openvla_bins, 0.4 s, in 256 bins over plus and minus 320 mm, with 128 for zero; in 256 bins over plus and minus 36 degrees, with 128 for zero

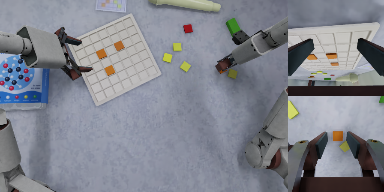R 245 -96 577, -7 11 99, 88 -45 11, 39. L -178 -120 587, 39 -7 92, -37 -93 8, 78. Camera 587, 6 -11 -99

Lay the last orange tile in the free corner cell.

129 129 132 128 128 128 131 128 128 128 128 128 128 255
